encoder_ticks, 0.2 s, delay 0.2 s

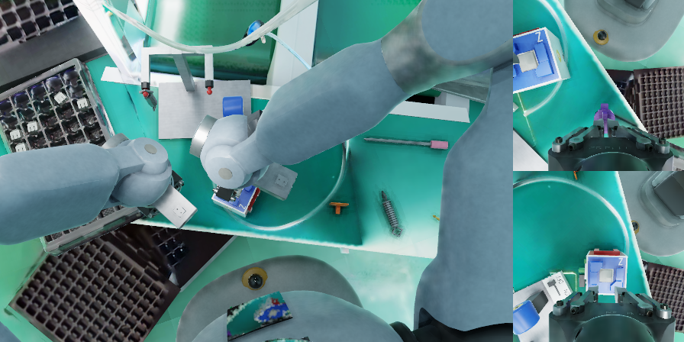R joints -126 -72 77 117 -32 31 -36, 323 -29 131, 4 6 -100, -71 70 1, 22. L joints 128 70 -66 -112 -19 14 39, 341 102 67, 0 1 -100, -49 87 1, 6. Camera 154 -17 1129, 17 -6 -98, -33 -94 0
617,1230,2928,3384,1689,2403,1639,22,3510,2843,1298,769,1828,2203,2494,6

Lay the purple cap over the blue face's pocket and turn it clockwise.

613,1367,2884,3487,1517,2305,1706,29,3488,2862,1240,755,1751,2259,2525,0
